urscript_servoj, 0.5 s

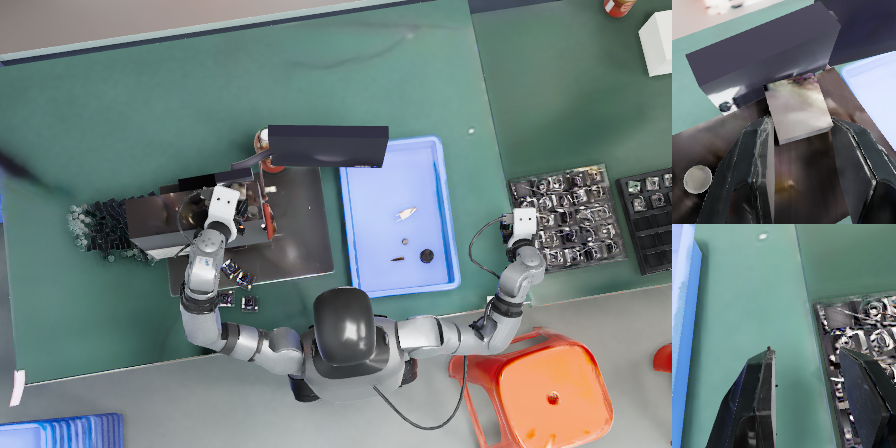R joints 2 -52 -51 -11 20 71 46, 240 -408 149, 76 -6 -65, -8 -100 0, 35. L joints -149 81 -84 21 -100 89 -11, 317 187 380, 71 -34 -62, -43 -90 1, 31. Camera -73 42 2013, 19 -3 -98, -14 -99 0
servoj([0.0306, -0.9050, -0.8980, -0.1888, 0.3545, 1.2471, 0.8099]) # right
rq_move(143) # right
servoj([-2.6058, 1.4114, -1.4700, 0.3716, -1.7453, 1.5528, -0.1844]) # left
rq_move(157) # left

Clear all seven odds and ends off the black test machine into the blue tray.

rq_move(140) # right
servoj([-2.6624, 1.3807, -1.5099, 0.4005, -1.4787, 1.5332, -0.4951]) # left
rq_move(255) # left
